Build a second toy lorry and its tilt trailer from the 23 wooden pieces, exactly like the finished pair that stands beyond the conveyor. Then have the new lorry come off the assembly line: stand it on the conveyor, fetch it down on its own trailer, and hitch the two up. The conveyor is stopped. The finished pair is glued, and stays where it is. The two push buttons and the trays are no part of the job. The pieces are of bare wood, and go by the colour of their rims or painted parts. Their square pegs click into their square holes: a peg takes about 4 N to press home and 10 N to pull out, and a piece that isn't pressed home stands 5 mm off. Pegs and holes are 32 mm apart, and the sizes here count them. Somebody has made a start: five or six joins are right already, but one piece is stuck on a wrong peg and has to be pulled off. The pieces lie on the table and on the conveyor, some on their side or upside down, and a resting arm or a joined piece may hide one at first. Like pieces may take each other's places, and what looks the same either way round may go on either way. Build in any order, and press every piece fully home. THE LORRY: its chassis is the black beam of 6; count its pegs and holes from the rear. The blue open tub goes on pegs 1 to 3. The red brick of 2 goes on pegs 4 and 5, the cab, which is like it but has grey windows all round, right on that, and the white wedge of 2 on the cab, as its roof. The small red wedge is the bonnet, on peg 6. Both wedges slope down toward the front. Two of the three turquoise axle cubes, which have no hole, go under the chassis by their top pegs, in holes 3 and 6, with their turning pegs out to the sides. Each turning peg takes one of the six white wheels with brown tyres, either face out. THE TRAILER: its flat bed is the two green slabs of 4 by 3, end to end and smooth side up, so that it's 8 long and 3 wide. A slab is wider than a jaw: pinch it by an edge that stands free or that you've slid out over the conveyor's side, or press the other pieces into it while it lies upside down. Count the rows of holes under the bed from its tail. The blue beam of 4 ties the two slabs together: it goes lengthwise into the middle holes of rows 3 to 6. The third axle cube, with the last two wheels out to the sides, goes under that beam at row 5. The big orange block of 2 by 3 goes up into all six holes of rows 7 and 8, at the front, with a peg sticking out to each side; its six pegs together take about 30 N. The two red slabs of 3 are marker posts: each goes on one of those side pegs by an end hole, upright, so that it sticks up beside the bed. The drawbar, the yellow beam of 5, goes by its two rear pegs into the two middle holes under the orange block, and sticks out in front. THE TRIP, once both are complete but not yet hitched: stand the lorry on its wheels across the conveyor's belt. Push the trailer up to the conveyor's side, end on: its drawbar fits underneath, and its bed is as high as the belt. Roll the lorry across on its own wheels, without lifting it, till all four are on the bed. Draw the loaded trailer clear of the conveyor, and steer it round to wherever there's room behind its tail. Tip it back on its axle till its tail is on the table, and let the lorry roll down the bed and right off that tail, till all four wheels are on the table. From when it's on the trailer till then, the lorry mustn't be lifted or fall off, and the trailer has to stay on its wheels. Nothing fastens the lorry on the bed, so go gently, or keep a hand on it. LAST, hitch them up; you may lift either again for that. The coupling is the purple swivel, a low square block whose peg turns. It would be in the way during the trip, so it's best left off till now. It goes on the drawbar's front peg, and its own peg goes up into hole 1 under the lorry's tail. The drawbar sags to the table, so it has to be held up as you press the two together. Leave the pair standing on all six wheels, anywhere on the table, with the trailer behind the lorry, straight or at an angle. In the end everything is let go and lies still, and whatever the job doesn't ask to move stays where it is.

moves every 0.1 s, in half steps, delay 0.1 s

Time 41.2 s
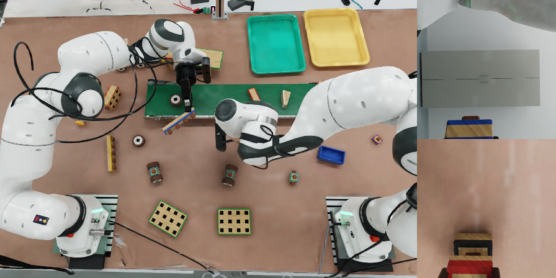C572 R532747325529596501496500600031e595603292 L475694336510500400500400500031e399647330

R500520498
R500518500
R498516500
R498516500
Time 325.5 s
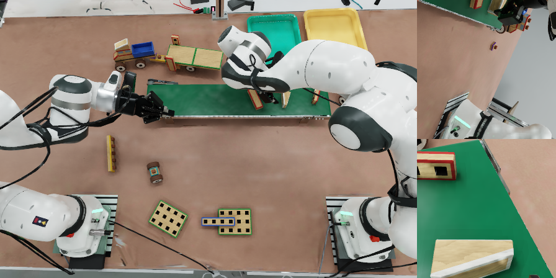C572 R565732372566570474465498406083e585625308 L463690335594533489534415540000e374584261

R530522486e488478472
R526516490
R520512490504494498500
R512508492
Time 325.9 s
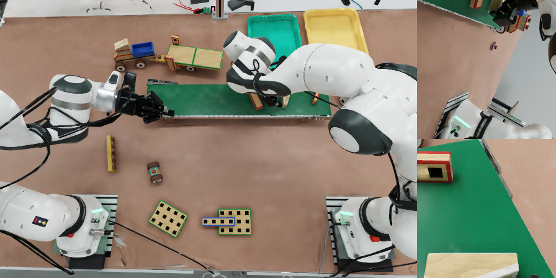C572 R569736370566570474464499407083e584624306 L463690335594533489534415540000e374584261

R508504496
R506500500
R504498502e488490480
R502496502e488490480
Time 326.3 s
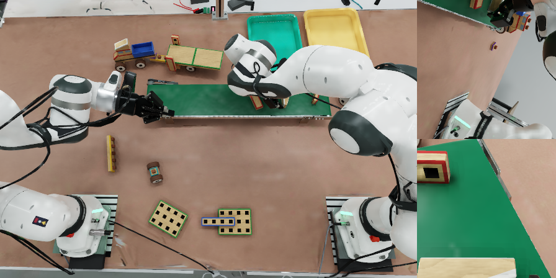C572 R570737369567570474465499406083e584623305 L463690335594533488534415540000e374584261

R502496500
R498496496
R498500496
hold
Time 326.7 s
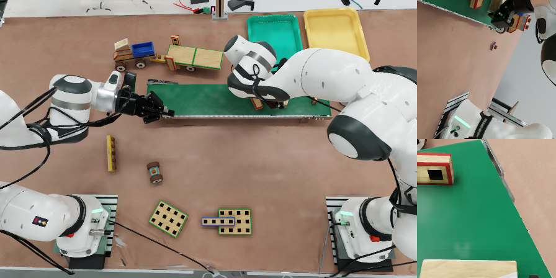C572 R570736369567570477467500406083e583622303 L463690335594533488534415540000e374584261

hold
R502502502
hold
hold
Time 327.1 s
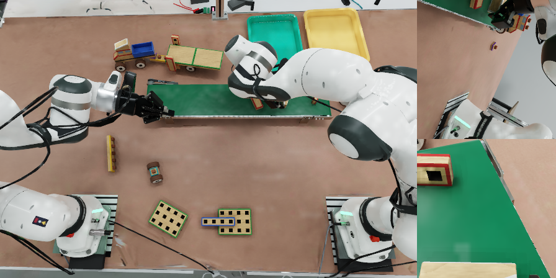C572 R571736369567571477467500406083e583622303 L463690335594533489534415540000e374584261

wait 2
R498502502
R496502502
R496502502
R496502502
R496502502
R496502502e482510490
R496502502500500500460e482510490
R498500506500500500460
R500504506500500498460
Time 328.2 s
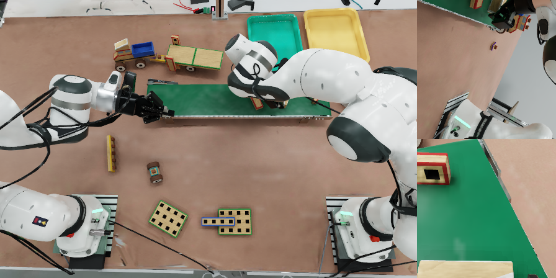C572 R570735369566571476466500406064e582622302 L463690335594533488534415540000e374584261

R502508504500500498460
R504508504500500498460
R504508504500500498460
R504508504500500498460
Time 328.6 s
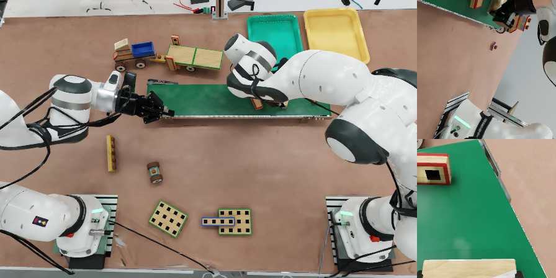C572 R570735369566571476467500406063e581622301 L463690335594533488534415540000e374584261

R504508504
R504508504
R504508504
R504508504
R504508504
R504508504
R504508504
R504508504
R504508504
R504508504
R504508504
R502508504
R504508504
R502508504
R502508504
R504508504
R504508504
R502508504
R502508504
R504508504
R504508504
R502508504
R502508504
R502508504
R504508504
R504504504
R502502504
R502486504
R502472504
R510446504500498504490
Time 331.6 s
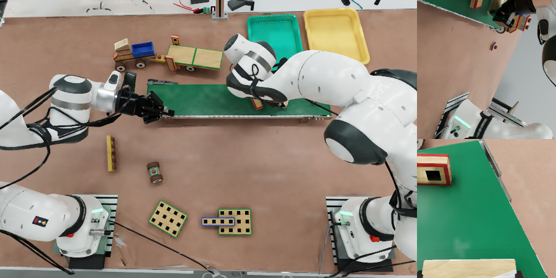C572 R570735369567571476467500406063e581622301 L463690335594533488535415540000e374584261

R518420502498496510490e524442466
R542402497498490524490e563398449
R562390487495486540490
R594400471495480558490
